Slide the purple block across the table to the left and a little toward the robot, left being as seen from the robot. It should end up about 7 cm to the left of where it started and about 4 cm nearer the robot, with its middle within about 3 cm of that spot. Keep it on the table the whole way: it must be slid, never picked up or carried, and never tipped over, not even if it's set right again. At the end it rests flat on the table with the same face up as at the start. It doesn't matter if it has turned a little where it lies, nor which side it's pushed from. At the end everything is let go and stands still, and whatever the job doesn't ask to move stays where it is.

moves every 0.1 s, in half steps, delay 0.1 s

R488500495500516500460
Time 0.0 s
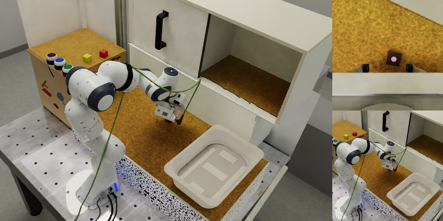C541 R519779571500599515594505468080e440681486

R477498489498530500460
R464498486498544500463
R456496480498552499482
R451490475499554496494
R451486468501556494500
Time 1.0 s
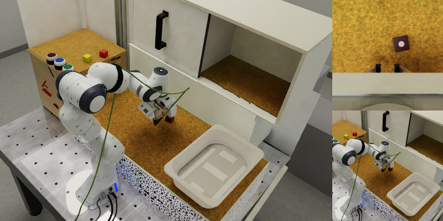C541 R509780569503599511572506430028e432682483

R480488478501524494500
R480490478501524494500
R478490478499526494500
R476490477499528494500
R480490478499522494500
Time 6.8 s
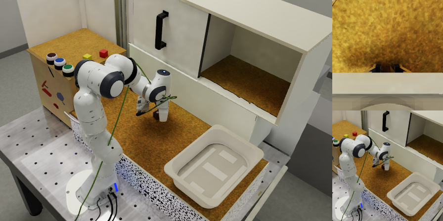C541 R511795578500600497508497400028e446681503

R483494496506502501500
R483494496506502501500
R485494497506502499500
R489494496
R493496498
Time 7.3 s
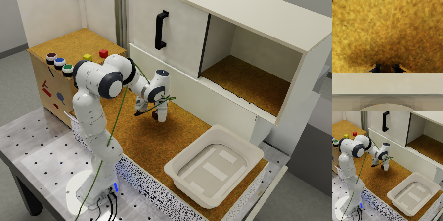C541 R509795577499600499507499400028e444681502

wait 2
R504502501
R505502503
R505502503
R505504503
R503504503
R503504503
R503504503
R503504503
R511490504500498500540
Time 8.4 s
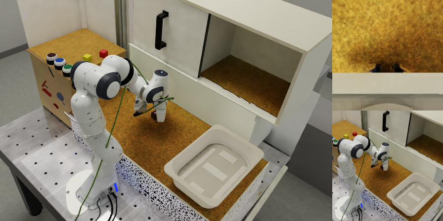C541 R509794577500600500507500400028e443681500

R520478506500498500540
R514446509500498500536
R505416513499498502517
R479392525499498502506
R457378537
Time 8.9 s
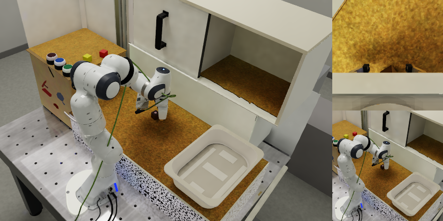C541 R511789579500600500507500400078e442681499

R438372544
R429374548
R429380546
R435388544
R449408535498504499500
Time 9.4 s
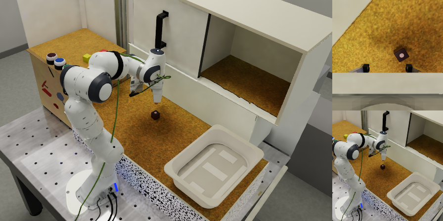C541 R502769587499600501509502400079e435681494

R459426526496506499500
R477454514496506501500
R486474503496506501500
R493486498496506501500
R495490495496506501500
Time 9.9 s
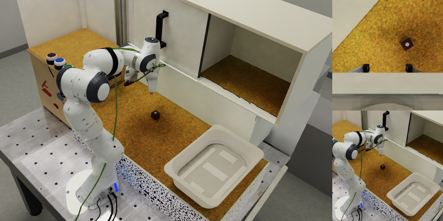C541 R495758593500600502510502400079e433681492

R495490495496506501500
R495490495496506501500
R495490497
R498492499
R500494498
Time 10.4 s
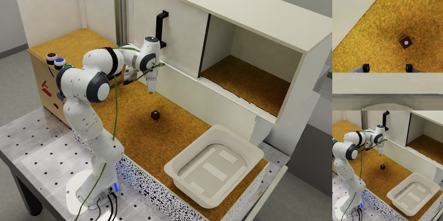C541 R494757593499600500508500400079e433681492

R503498497
R503500497
R503500497
hold
hold
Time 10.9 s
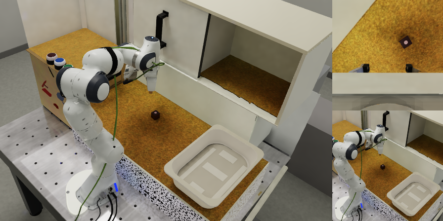C541 R494756592499600500507500400079e432681492

hold
hold
hold
hold
hold
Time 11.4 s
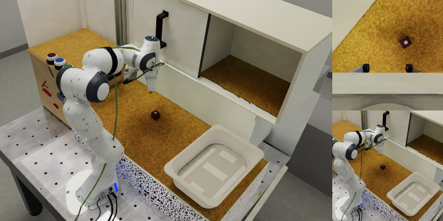C541 R494756592499600500507500400079e432681492

hold
hold
hold
hold
hold
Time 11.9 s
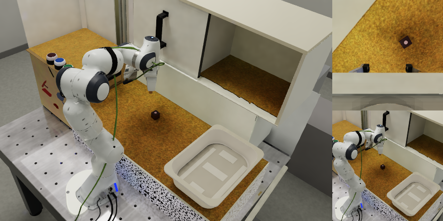C541 R494756592499600500507500400079e432681492

hold
hold
hold
hold
hold
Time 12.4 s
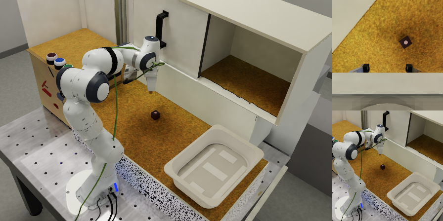C541 R494756592499600500507500400079e432681492

done
